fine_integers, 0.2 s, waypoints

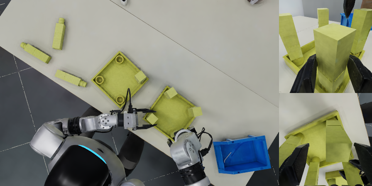R 220 -200 123, 2 0 -100, -89 45 -2, 69. L 220 -91 81, 59 -80 -10, -81 -59 0, 42. Camera 228 -22 1043, 4 3 -100, 55 -83 0
21960,-19957,12317,-16363,26585,-113,6890,21979,-9146,8135,17514,-8881,15880,4165

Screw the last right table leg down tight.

21350,-20123,11517,-16645,26766,153,7000,22196,-8947,8145,17534,-8801,15914,0
